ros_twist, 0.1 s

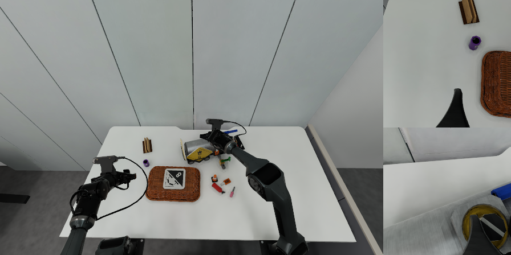R 517 -87 169, 62 -7 -78, -10 -100 2, 33. L 257 342 255, 60 7 -79, 12 -99 0, 60. Camera -60 24 955, 63 2 -77, 1 -100 -2

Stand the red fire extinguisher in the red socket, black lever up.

right_twist: {linear: {x: -0.107, y: 0.000, z: 0.105}, angular: {x: -0.02, y: 0.03, z: 0.07}}
right_gripper: {position: 0.031}
left_twist: {linear: {x: 0.000, y: 0.000, z: 0.000}, angular: {x: 0.00, y: 0.00, z: 0.00}}
left_gripper: {position: 0.060}
